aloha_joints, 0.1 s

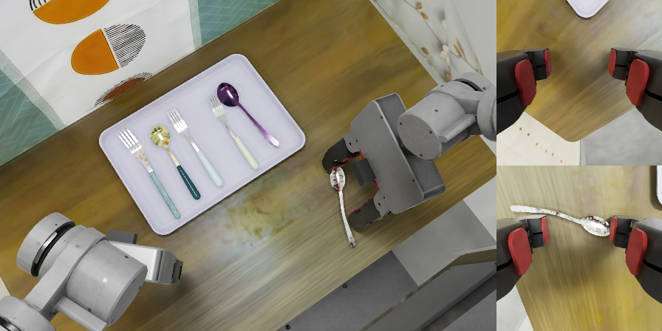R joints 49 112 106 103 -152 -28 103, 273 -156 21, 4 17 -99, 98 -21 1, 106. L joints -62 84 -145 108 30 64 -23, 370 270 96, 0 1 -100, -71 -70 0, 106. Camera 222 128 1032, 20 -14 -97, -56 -83 0
[-1.083, 1.460, -2.531, 1.887, 0.519, 1.109, -0.398, 1.00, 0.852, 1.948, 1.843, 1.797, -2.646, -0.494, 1.804, 1.00]

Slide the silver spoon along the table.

[-1.083, 1.460, -2.531, 1.887, 0.519, 1.109, -0.398, 1.00, 0.856, 1.939, 1.835, 1.793, -2.654, -0.507, 1.803, 1.00]
